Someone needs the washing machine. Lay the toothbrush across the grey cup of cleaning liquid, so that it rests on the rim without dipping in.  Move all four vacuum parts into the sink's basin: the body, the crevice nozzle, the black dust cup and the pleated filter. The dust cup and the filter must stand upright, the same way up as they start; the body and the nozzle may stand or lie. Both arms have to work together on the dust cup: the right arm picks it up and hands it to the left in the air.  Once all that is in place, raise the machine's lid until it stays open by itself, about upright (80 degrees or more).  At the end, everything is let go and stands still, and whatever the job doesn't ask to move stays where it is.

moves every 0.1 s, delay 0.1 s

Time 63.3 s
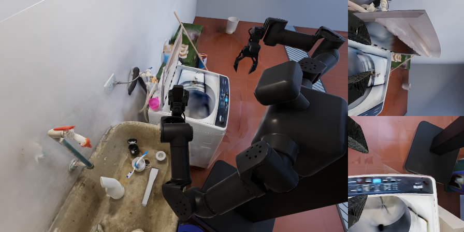C553 R610673464493597477404500527074e686612434 L506662418508524597600501492057e514669277

L515500491501502499530
L511499497501502499519
L510498500501502499508
L510498501
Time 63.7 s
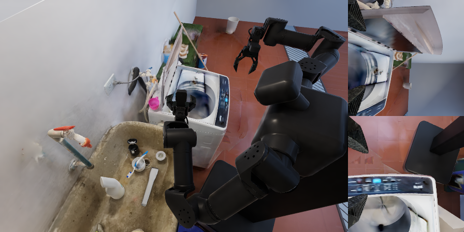C553 R610673464493597477404500527074e686612434 L509663414508525597600501492094e516670272

L509498501
L509497501
L508498501
L505499500
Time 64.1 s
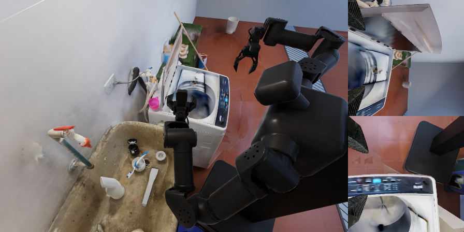C553 R610673464493597477404500527074e686612434 L510663414509524597600501491095e516670272

L503500500
hold
hold
hold
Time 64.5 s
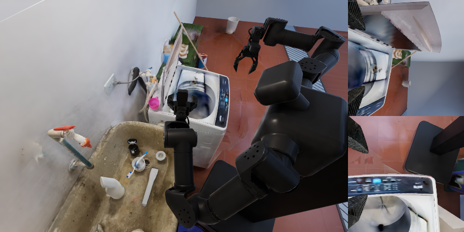C553 R610673464493597477404500527074e686612434 L511663414509524597600500490095e516670272

hold
hold
hold
hold
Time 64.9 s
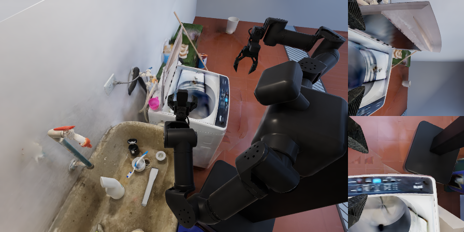C553 R610673464493597477404500527074e686612434 L511663414509524597600500490095e516670272

hold
hold
hold
hold
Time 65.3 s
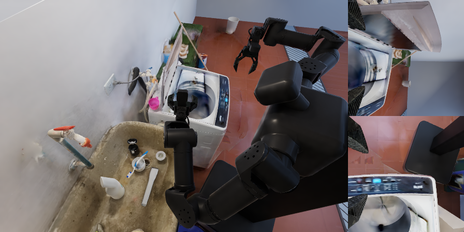C553 R610673464493597477404500527074e686612434 L511663414509524597600500490095e516670272

hold
hold
hold
hold
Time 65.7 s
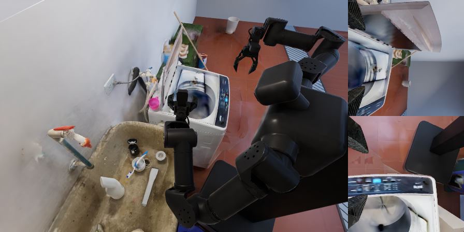C553 R610673464493597477404500527074e686612434 L511663414509524597600500490095e516670272

done
